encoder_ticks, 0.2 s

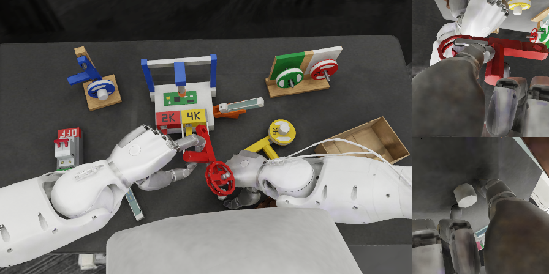R joints 85 -37 -43 99 -93 -11 -7, 338 -16 16, -19 29 -94, -84 -55 0, 38, tips -42 -70 201, -39 -115 198, -16 -72 106, 1 -77 95, 21 -84 84. L joints 66 -62 -13 114 -106 -34 -2, 372 43 197, 22 -69 -69, 79 -28 54, 17, tips -42 82 195, -41 109 195, -17 71 106, 1 78 96, 18 81 87. Camera 158 26 840, 37 0 -93, -1 -100 0
3017,1622,1553,3171,992,1923,1969,38,-42,-70,201,-39,-115,198,-16,-72,106,1,-77,95,21,-84,84,2794,1342,1895,3343,841,1666,2021,17,-42,82,195,-41,109,195,-17,71,106,1,78,96,18,81,87

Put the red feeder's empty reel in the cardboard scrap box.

3041,1603,1554,3192,996,1937,1975,41,-42,-70,201,-39,-115,198,-16,-72,106,1,-77,95,21,-84,84,2794,1342,1895,3343,841,1666,2021,0,-42,81,195,-41,109,195,-17,71,106,1,78,96,18,81,87
